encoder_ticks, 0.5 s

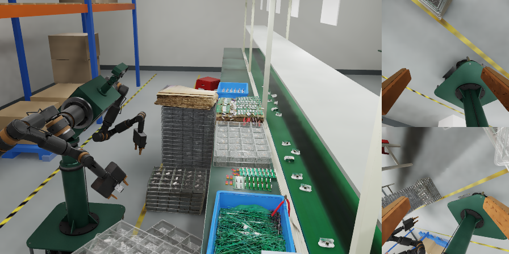R joints 79 6 96 131 64 -14 -94, 443 -418 34, 28 53 -80, -52 -61 -60, 72. L joints -108 -100 106 -146 19 129 -36, 294 433 -145, -17 1 -99, 59 -80 -11, 72. Base. Camera 926 -1779 865, -10 93 -34, 99 11 0
2942,2114,3139,3537,2772,1886,981,72,814,906,3251,392,2266,3519,1633,72,0,0,2048

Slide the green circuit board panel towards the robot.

2998,2421,3197,3525,3014,2009,1244,72,814,906,3251,392,2266,3519,1633,72,0,0,2048
